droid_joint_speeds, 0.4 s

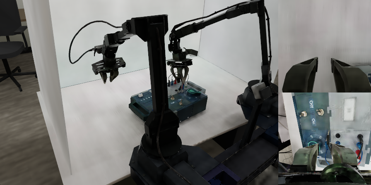R joints 27 17 10 11 78 118, 292 -85 153, -34 3 -94, 94 -8 -34, 24. L joints -8 13 12 1 46 -5, 462 226 177, 32 -2 -95, -7 -100 0, 25. Camera -363 627 672, 69 -49 -53, -58 -82 0

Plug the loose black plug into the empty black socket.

[0.03, 0.07, 0.04, -0.01, -0.10, 0.01, 0.75, 0.00, 0.00, 0.00, 0.00, 0.00, 0.00, 0.65]
